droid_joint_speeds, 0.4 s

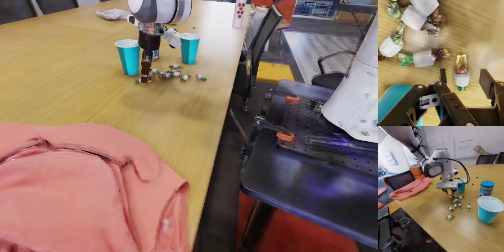R joints -2 45 -2 -108 22 162 -56, 651 -47 23, 17 8 -98, -52 86 -2, 48. Camera 189 584 378, 31 -74 -60, -90 -43 5

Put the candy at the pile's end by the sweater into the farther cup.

[0.00, 0.00, 0.00, -0.01, -0.01, 0.00, 0.00, 0.47]
